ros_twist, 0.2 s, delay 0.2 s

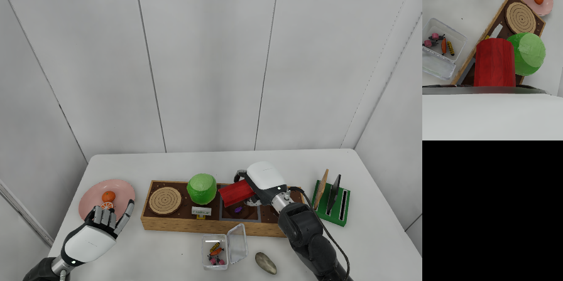R 483 -62 192, 13 59 -80, 84 36 41, 55, tips -62 115 176, -56 192 166, -41 122 106, -58 127 97, -85 124 93. L 407 279 231, 97 -19 -12, -9 -81 58, 71, tips -4 107 189, -5 199 181, 5 124 115, 24 129 113, 45 130 116. Camera 13 36 834, 74 -1 -68, -2 -100 -1

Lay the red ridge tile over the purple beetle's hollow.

right_twist: {linear: {x: 0.031, y: -0.021, z: -0.089}, angular: {x: 0.11, y: 0.39, z: -0.57}}
right_gripper: {position: 0.008}
right_thumb: {thumb_x: 0.000, thumb_y: 0.000, thumb_z: 0.000}
right_index: {index_x: 0.000, index_y: 0.000, index_z: 0.000}
right_middle: {middle_x: 0.000, middle_y: 0.000, middle_z: 0.000}
right_ring: {ring_x: 0.000, ring_y: 0.000, ring_z: 0.000}
right_little: {little_x: 0.000, little_y: 0.000, little_z: 0.000}
left_twist: {linear: {x: 0.000, y: 0.000, z: 0.000}, angular: {x: 0.00, y: 0.00, z: 0.00}}
left_gripper: {position: 0.078}
left_thumb: {thumb_x: 0.000, thumb_y: 0.000, thumb_z: 0.000}
left_index: {index_x: 0.000, index_y: 0.000, index_z: 0.000}
left_middle: {middle_x: 0.000, middle_y: 0.000, middle_z: 0.000}
left_ring: {ring_x: 0.000, ring_y: 0.000, ring_z: 0.000}
left_little: {little_x: 0.000, little_y: 0.000, little_z: 0.000}
